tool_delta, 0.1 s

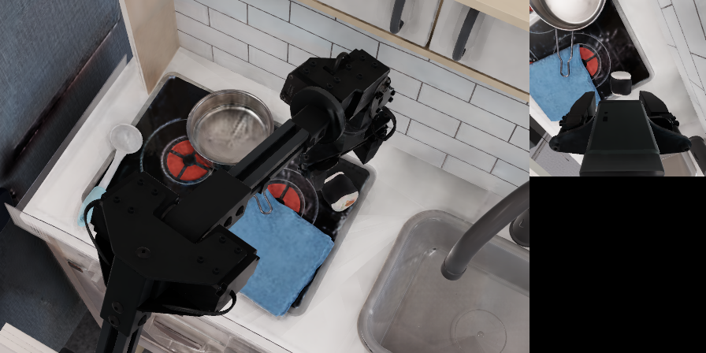R 77 787 382, -1 100 -1, 86 1 52, 50. Camera 879, 0 91 42, 100 0 0

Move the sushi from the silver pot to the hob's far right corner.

done
